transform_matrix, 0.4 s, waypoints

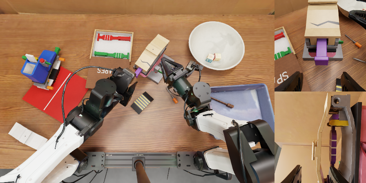R 362 -85 211, 82 57 2, 1 1 -100, 34. L 290 44 205, 71 -50 -50, -58 -82 -1, 41. Camera 55 23 816, 30 -1 -95, 0 -100 1
right matrix: 0.570 0.014 0.821 0.362 -0.821 0.015 0.570 -0.085 -0.004 -1.000 0.020 0.211; gripper: 0.034
left matrix: 0.398 -0.579 0.711 0.290 -0.298 -0.815 -0.497 0.044 0.868 -0.014 -0.497 0.205; gripper: 0.041

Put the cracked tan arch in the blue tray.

right matrix: 0.573 0.006 0.820 0.399 -0.820 0.016 0.573 -0.060 -0.010 -1.000 0.014 0.212
left matrix: 0.398 -0.579 0.712 0.290 -0.298 -0.815 -0.496 0.044 0.868 -0.014 -0.497 0.205; gripper: 0.042
